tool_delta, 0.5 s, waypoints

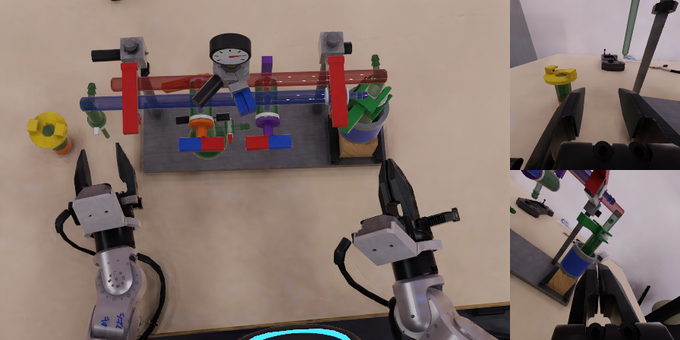R 159 779 230, -19 -3 98, 78 -62 13, 3. L -200 858 273, -20 0 98, 98 -3 20, 42. Camera 927, 0 96 28, 100 0 0

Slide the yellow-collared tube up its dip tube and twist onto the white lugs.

R459575488496479565499 L490454506546501502501
